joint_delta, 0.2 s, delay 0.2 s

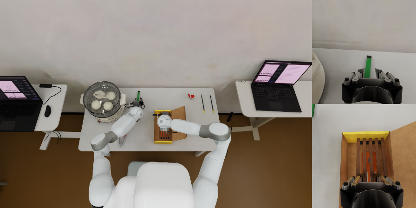R joints 20 62 -82 89 146 -12 58, 515 -66 64, 27 0 -96, 1 -100 0, 30. L joints 8 -70 44 -51 -81 12 -36, 760 164 52, 79 8 -61, 10 -99 1, 36. Camera 58 -16 1413, 43 1 -90, 3 -100 0

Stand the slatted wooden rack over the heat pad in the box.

R465488467546406599482485 L500500500500500500500501
